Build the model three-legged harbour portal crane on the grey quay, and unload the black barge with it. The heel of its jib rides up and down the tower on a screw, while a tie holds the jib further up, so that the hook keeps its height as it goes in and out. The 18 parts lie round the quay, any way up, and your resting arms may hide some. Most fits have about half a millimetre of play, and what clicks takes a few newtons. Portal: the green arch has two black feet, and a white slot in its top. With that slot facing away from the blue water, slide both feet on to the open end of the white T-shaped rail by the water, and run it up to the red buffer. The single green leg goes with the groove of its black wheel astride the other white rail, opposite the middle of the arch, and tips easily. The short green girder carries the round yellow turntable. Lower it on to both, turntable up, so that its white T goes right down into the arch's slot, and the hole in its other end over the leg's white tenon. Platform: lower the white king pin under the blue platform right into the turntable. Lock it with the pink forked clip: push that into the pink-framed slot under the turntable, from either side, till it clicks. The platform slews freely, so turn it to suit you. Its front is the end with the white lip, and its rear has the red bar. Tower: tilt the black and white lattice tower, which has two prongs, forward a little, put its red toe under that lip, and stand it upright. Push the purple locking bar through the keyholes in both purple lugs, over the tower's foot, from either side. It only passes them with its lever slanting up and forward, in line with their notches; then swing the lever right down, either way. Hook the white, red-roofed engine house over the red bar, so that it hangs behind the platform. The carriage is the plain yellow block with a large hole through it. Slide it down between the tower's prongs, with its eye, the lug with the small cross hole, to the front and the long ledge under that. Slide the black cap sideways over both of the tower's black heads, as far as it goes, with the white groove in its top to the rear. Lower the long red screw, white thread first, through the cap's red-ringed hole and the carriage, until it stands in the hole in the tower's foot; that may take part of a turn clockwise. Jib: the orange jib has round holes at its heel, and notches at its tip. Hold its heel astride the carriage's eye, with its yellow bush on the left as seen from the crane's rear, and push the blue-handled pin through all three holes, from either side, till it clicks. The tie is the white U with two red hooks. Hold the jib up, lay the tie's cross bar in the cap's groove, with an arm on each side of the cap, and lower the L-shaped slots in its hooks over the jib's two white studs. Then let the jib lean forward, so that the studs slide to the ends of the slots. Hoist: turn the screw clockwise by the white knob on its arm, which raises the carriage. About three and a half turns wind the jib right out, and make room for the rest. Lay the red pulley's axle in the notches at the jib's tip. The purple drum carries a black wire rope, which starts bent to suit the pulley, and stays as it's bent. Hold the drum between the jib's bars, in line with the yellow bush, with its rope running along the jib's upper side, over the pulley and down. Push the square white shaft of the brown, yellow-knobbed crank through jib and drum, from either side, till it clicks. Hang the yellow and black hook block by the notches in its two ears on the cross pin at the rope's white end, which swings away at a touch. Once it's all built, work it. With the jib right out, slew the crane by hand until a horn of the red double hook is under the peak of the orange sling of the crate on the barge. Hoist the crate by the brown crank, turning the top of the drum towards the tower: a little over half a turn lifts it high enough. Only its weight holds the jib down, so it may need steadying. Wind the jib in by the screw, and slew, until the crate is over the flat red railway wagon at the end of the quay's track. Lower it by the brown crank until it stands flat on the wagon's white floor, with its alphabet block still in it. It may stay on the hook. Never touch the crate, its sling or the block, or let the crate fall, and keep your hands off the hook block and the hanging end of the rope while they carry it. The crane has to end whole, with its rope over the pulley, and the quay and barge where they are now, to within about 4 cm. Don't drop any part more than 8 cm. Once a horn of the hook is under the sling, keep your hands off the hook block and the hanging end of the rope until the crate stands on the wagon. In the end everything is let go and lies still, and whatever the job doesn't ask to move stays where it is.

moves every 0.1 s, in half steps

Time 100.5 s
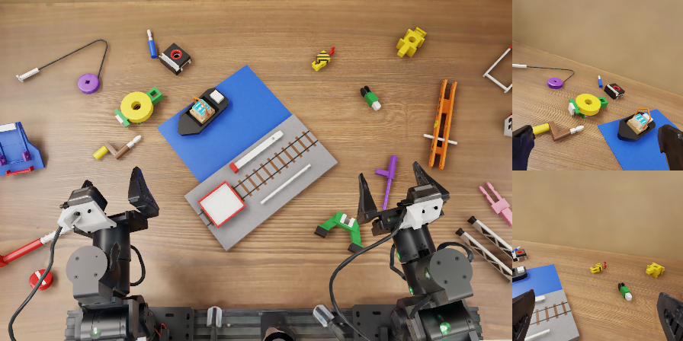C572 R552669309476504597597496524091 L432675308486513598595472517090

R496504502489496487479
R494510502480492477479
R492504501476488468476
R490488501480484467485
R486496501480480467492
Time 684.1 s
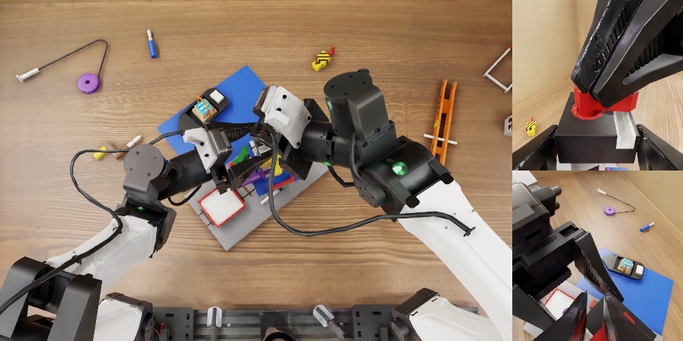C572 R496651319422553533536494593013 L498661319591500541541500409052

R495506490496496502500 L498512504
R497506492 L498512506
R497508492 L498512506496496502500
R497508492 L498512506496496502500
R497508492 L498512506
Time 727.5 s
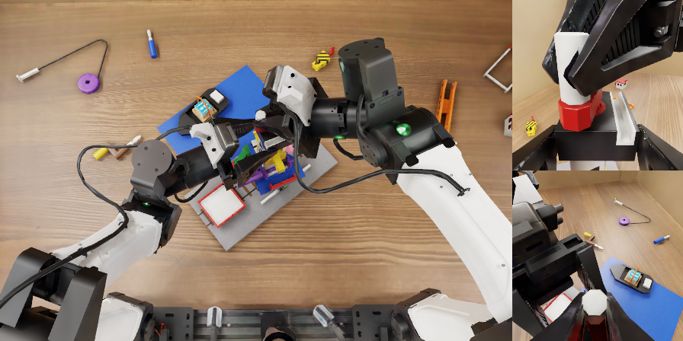C572 R497649324414548519522500598015 L500662322591501542542499409052

R518498507 L494526494492500503500
R518498507 L494526494492502503500
R518498507 L496524494494502504500
R518498507 L497526492494502504500
R518498507 L495526492494502504500
R516498507 L495526492494502504500
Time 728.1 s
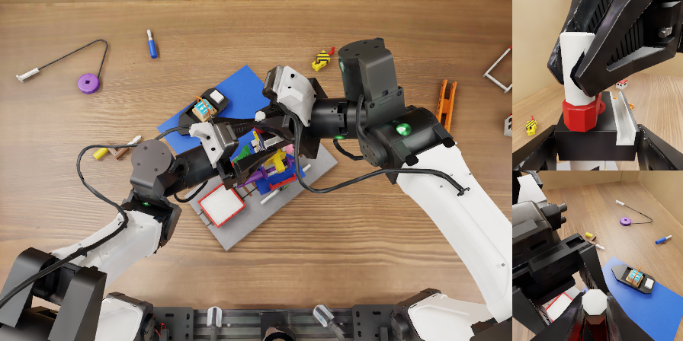C572 R497649323414548518521500598015 L500662322591501542542498409052

R515498509502506498500 L496526494494502504500
R515498509502506498500 L496524494494502504500
R515498509502506498500 L496526494494502504500
R510498505502506498500 L495526492494502504500
R506498502 L495528492494502504500
R504498500 L497526492494502504500
R502500498 L496524494494502504500
R498500496 L496524494494502504500
R500500496 L497526492494502504500
R500500496 L495526492494502504500
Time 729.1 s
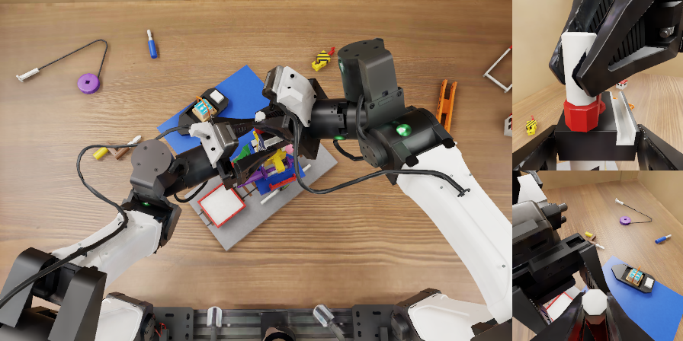C572 R497649323414548519522501598015 L500662322591501543543498410052

R500500496 L495526492494502504500
R500500496 L497526492494502504500
R500500496 L496524494494502504500
L496524494494502504500
L497526492494502504500
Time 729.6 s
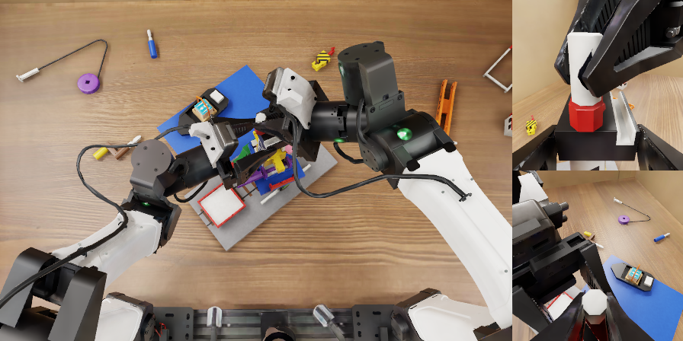C572 R497649323415548520523501597015 L500662322590501543543498410052

L497526492494502504500
L497526492494502504500
L497526492494502504500
L497526492494502504500
L497524492496502504500
L496524494496502504500
R504500502 L496524494496502504500
R510498505502502500500 L497524492494502504500
R516498507502504498500 L497526492494502504500
R516498507 L497526492494502504500
R516498507502504498519 L497524492496502504500
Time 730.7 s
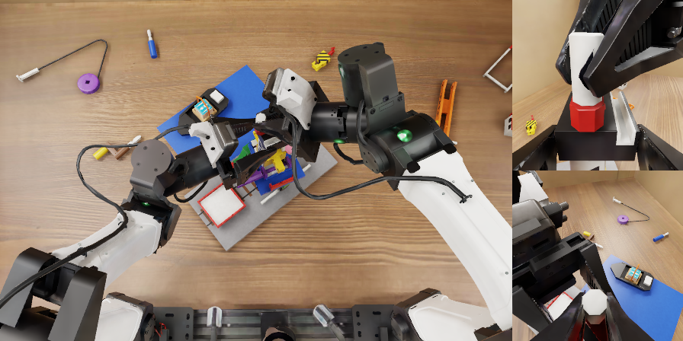C572 R497649323415549522525500597020 L500662322590501543543497410052

R514498507502504498519 L496524494496502504500
R508494503500502502510 L497524492496502504500
R500490494 L499526492496502504500
R500490494 L499526492496502504500
R500488494 L499524492496502504500
R498490494 L499524492496502504500
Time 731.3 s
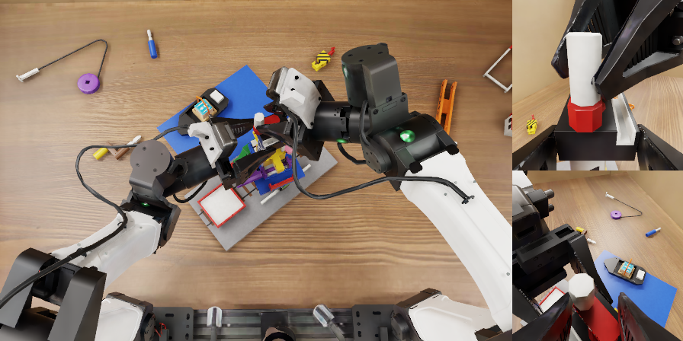C572 R499650324417550525527498596034 L500662322590501543543497410052

R500490496 L499524492496502504500
R498490496 L499526492496502504500
R498492496 L499526492496502504500
R498492496 L499524492496502506500
R496494498 L501524492496504506500
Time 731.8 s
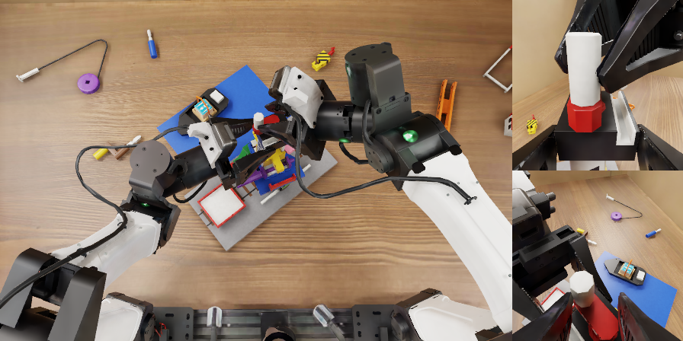C572 R500650324417549524527499596034 L500662322590501543543497410052

R496496498 L501526492496504506500
R496498498 L501528490496504506500
R496498498 L501528490496504506500
R496498498 L501528490496504506500
R496498498 L501528490496504506500
R496498498 L501528490496504506500
R496498498 L501528490494504506500
R496498498 L501528490494504506500
L501528492496504506500
L501528492496504504500
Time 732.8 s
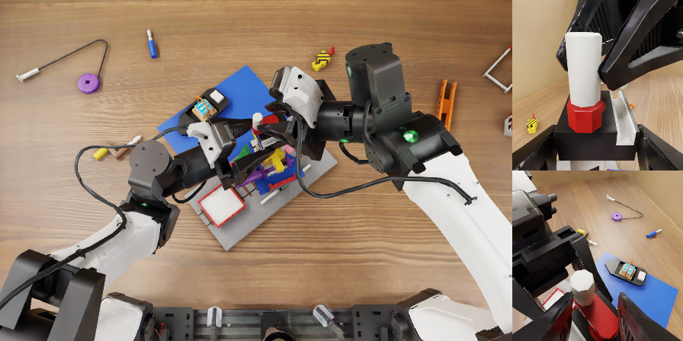C572 R500649324416549524527499596034 L499662322590501543543497410052

R514490497 L501526490496504504500
R530480494 L501522490496504504500
R543470491 L503520490496504504500
R545458489506500500500 L503522490496504504500
R527462492510498501500 L503524492496504504500
